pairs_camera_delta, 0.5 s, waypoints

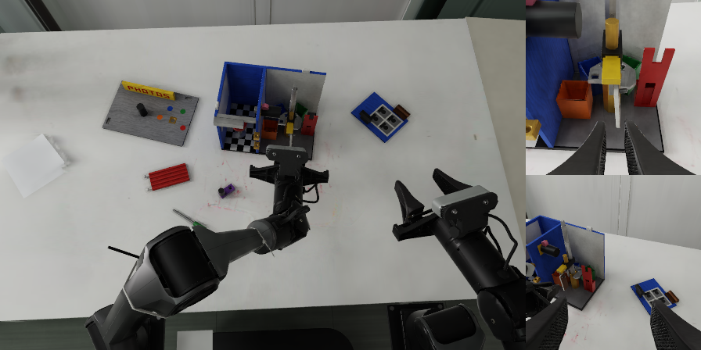R 257 14 693, -29 -69 66, 95 -29 12, 62. L 59 -49 939, 6 -66 75, 100 7 -2, 13. Camera 957, 1 -35 -94

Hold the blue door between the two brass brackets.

R: position x=-10 y=-43 z=+27 rotation rx=-8.1 ry=+6.9 rz=-6.5 grip=-9 | L: position x=+0 y=-21 z=-56 rotation rx=+1.6 ry=+9.2 rz=+4.9 grip=-1
